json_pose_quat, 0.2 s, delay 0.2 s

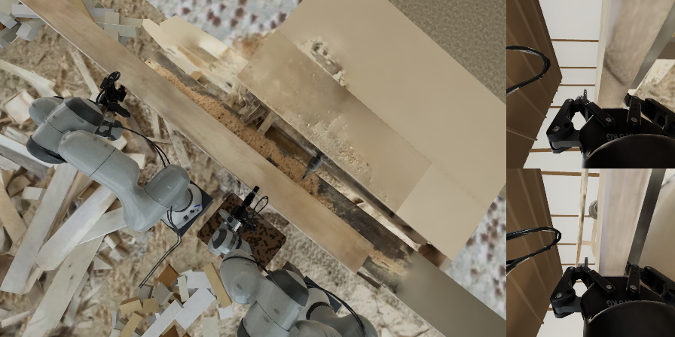R 249 148 47, 100 6 -4, -3 -1 -100, 76. L 249 1038 47, 94 33 -2, -2 -2 -100, 76. Camera 196 127 1094, 11 9 -99, 63 -78 0
{"right": {"position": [0.249, 0.148, 0.047], "rotation": [0.504, -0.525, 0.492, -0.478], "gripper": 0.076}, "left": {"position": [0.249, 1.038, 0.047], "rotation": [0.569, -0.585, 0.410, -0.408], "gripper": 0.076}}

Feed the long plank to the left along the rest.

{"right": {"position": [0.251, 0.163, 0.062], "rotation": [0.515, -0.518, 0.485, -0.480], "gripper": 0.075}, "left": {"position": [0.249, 1.053, 0.059], "rotation": [0.577, -0.579, 0.404, -0.409], "gripper": 0.075}}
